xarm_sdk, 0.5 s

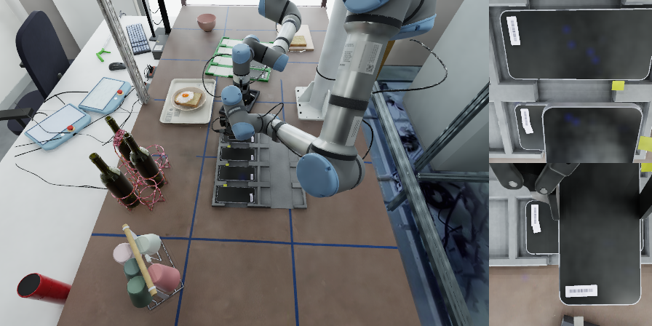R 423 155 98, 0 0 -100, 100 -1 0, 7. L 443 280 86, -1 -35 -94, 100 -1 -1, 76. Camera 369 1127 995, 3 -58 -82, -100 -4 -1
right.set_servo_cartesian([422.8, 155.5, 97.9, -179.9, -0.1, 89.7])
right.set_gripper_position(67)
left.set_servo_cartesian([442.9, 279.5, 86.2, -179.5, 20.4, 89.6])
left.set_gripper_position(739)

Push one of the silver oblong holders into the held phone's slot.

right.set_servo_cartesian([423.1, 160.5, 97.0, -179.8, -0.1, 89.6])
right.set_gripper_position(61)
left.set_servo_cartesian([442.8, 279.7, 86.1, -179.5, 20.4, 89.6])
left.set_gripper_position(350)
